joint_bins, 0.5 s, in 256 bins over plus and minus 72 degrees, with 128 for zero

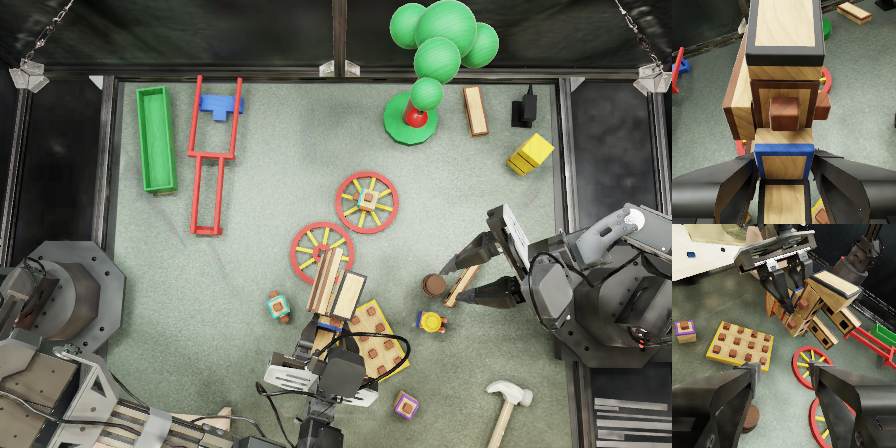R joints -36 -32 57 -110 -50 57, 30 -164 205, -32 80 -51, 78 52 34, 38. L joints -26 32 -6 55 91 -106, -25 11 141, 83 -13 -54, -27 -95 -19, 31. Camera 14 -3 861, 15 1 -99, 1 -100 0

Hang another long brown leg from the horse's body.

104 177 124 111 98 89 168 128 128 128 128 128 128 0
